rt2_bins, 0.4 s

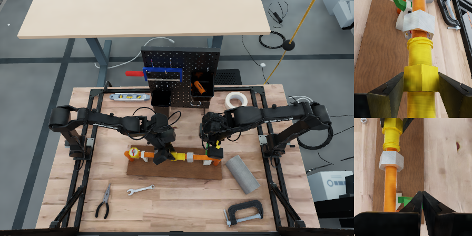R -2 -133 185, 3 43 -90, 100 -6 0, 0. L -45 11 118, -41 -63 -67, -87 5 48, 37. Camera -314 -31 1029, 45 2 -89, 0 -100 -3

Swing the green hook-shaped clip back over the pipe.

0 139 122 117 109 129 128 255 128 128 128 132 182 126 194
